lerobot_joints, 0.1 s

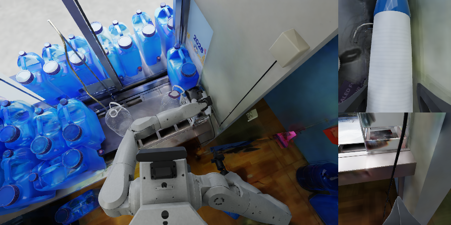R joints 46 -57 23 96 -38 42 -18, 236 -403 81, 95 14 -28, 15 -99 0, 0. L joints 59 -5 -84 -66 126 -2 -58, 592 -351 281, 47 -34 -82, 12 -89 43, 59. Camera 73 -28 1518, 34 -2 -94, -9 -100 -1
{"right_j1.pos": 45.8, "right_j2.pos": -57.1, "right_j3.pos": 22.8, "right_j4.pos": 96.5, "right_j5.pos": -37.7, "right_j6.pos": 41.9, "right_j7.pos": -17.6, "right_grip.pos": 0, "left_j1.pos": 59.0, "left_j2.pos": -4.7, "left_j3.pos": -83.7, "left_j4.pos": -66.4, "left_j5.pos": 126.1, "left_j6.pos": -2.1, "left_j7.pos": -57.9, "left_grip.pos": 66}

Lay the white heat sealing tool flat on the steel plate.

{"right_j1.pos": 45.8, "right_j2.pos": -57.1, "right_j3.pos": 22.8, "right_j4.pos": 96.5, "right_j5.pos": -37.7, "right_j6.pos": 41.9, "right_j7.pos": -17.6, "right_grip.pos": 0, "left_j1.pos": 57.7, "left_j2.pos": -5.1, "left_j3.pos": -84.2, "left_j4.pos": -65.1, "left_j5.pos": 125.4, "left_j6.pos": -1.6, "left_j7.pos": -56.8, "left_grip.pos": 21}
